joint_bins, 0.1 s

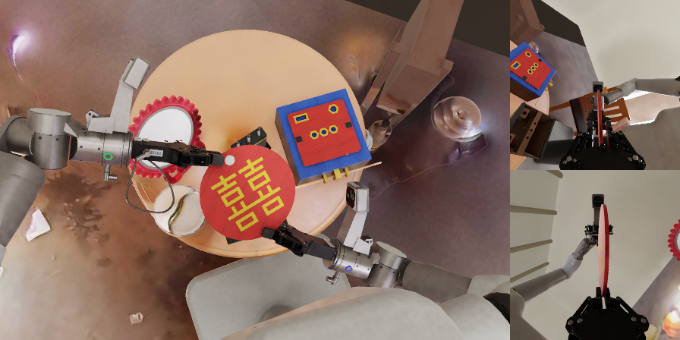R joints -24 39 -43 -95 84 -17 58, 215 -22 345, 52 77 37, 50 8 -86, 5. L joints -74 45 94 -83 -90 48 -60, 353 19 427, -37 -88 -30, -50 -8 86, 22. Camera 141 28 1176, 22 -8 -97, -35 -94 0

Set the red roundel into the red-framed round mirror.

128 128 128 128 128 128 128 0 129 127 128 127 127 128 130 81
